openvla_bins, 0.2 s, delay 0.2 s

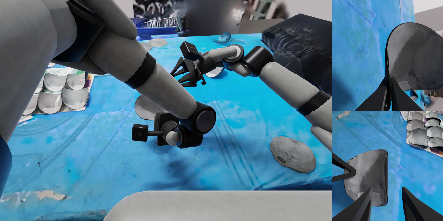R 23 -98 536, -86 42 31, -29 -88 38, 38. L -30 28 561, -42 -32 85, 9 -95 -31, 5. Base. Camera 549, 1 -70 -72

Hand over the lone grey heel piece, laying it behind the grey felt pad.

128 128 128 128 128 128 107 128 128 128 128 128 128 2 136 131 125
